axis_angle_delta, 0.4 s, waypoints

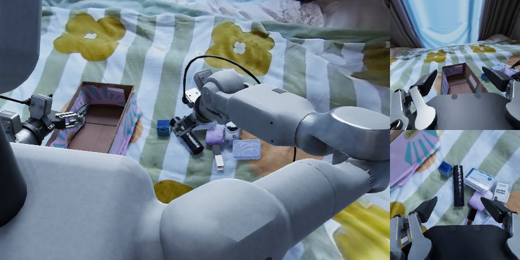R 597 -111 101, 35 26 -90, 62 -79 1, 100. L 535 200 237, 95 -17 -27, -17 -99 1, 100. Camera -184 -224 1006, 65 9 -75, 14 -99 1

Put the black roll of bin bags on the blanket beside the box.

right position: 1.7 0.5 -1.0; rotation: -0.43 0.78 0.46 4.1
